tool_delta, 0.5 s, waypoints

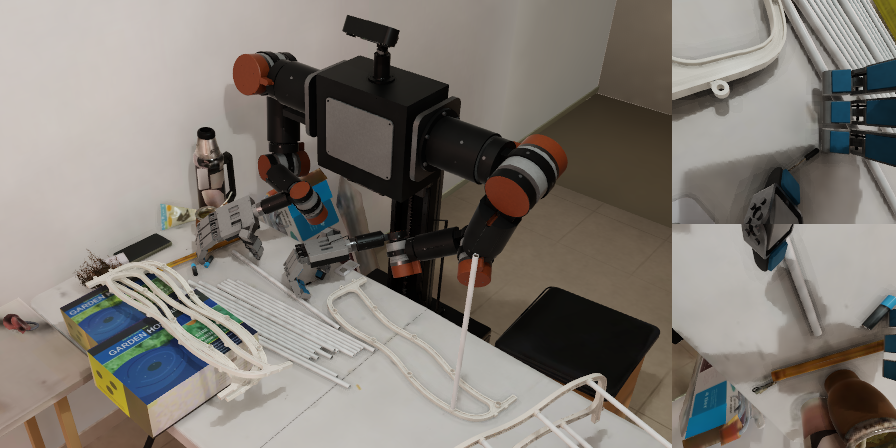R -290 1338 1811, 27 87 42, 90 -7 -43, 141, tips -101 -35 149, -166 -203 125, -134 -218 126, -104 -235 124. L -71 1364 1694, 3 99 -14, -73 -7 -68, 42, tips -102 63 137, -100 117 136, -74 134 135, -45 145 129. Camera 1380, 0 56 83, 100 0 0

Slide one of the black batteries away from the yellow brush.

R505521507496487494501t500499500m500500500r500500500 L500500500500500500502t500500500i500500500m500500500r500500500
